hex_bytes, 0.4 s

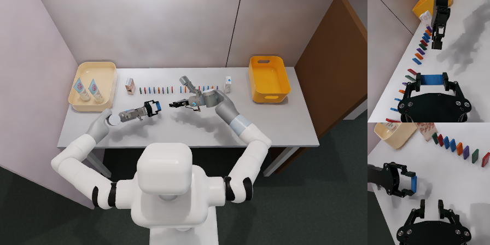R -69 1070 740, -76 59 29, 60 45 67, 26. L -164 1080 731, 85 22 48, 28 58 -76, 43. Camera 1184, -1 87 50, 100 1 0

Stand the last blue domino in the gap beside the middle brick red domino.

7DA71F83DB266B47919E28A484389F6379CCAC2FFF
